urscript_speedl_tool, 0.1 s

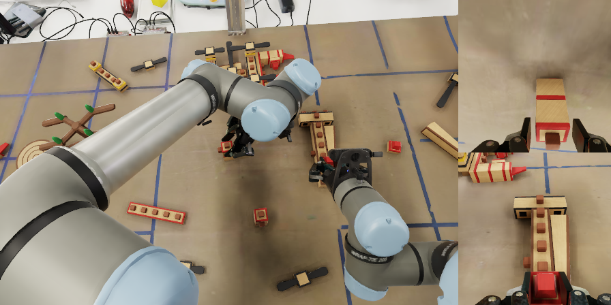R 208 713 290, -2 71 71, 100 1 2, 31. L -54 726 346, -55 83 -9, 16 0 -99, 45. Camera 786, -6 91 41, 100 7 0

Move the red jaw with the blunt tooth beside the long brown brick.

speedl(in_tool([0.000, 0.000, 0.000, 0.00, 0.00, 0.00]), a=5) # right
rq_move(255) # right
speedl(in_tool([0.000, 0.000, 0.000, 0.00, 0.00, 0.00]), a=5) # left
rq_move(135) # left
